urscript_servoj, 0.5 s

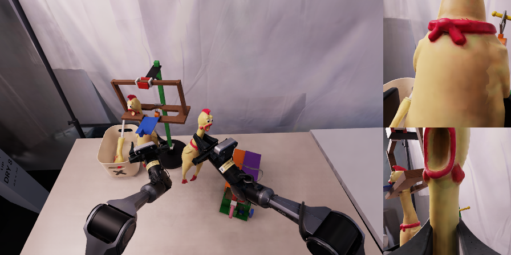R joints 37 99 -61 0 -48 11, 407 19 371, 77 59 25, 63 -75 -18, 18. L joints -27 111 -58 -55 -59 33, 492 238 255, 93 36 0, 36 -93 2, 99. Camera -63 51 894, 70 -1 -71, -3 -100 -2
servoj([0.6428, 1.7279, -1.0615, 0.0054, -0.8326, 0.1884]) # right
rq_move(210) # right
servoj([-0.4773, 1.9300, -1.0172, -0.9677, -1.0330, 0.5804]) # left
rq_move(3) # left

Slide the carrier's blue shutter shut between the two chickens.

rq_move(255) # right
servoj([-0.5905, 1.8545, -0.8927, -1.0576, -1.1229, 0.5797]) # left
rq_move(1) # left
